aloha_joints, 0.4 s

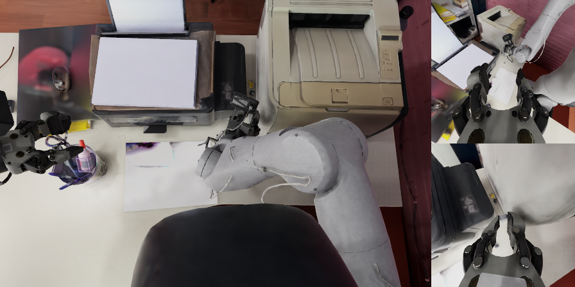R joints 24 -104 -60 -95 141 28 -73, 475 -113 149, 74 -43 -51, -46 -88 7, 16. L joints 103 -25 -134 -116 -27 -41 -67, 344 272 457, 38 -85 -36, -88 -46 16, 55. Camera 188 5 1017, 23 -1 -97, -4 -100 0
[1.798, -0.438, -2.330, -2.018, -0.477, -0.712, -1.167, 0.46, 0.414, -1.817, -1.052, -1.657, 2.455, 0.497, -1.273, 0.13]

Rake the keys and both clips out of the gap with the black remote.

[1.798, -0.438, -2.330, -2.018, -0.477, -0.712, -1.167, 0.46, 0.388, -1.799, -1.072, -1.593, 2.392, 0.534, -1.240, 0.00]
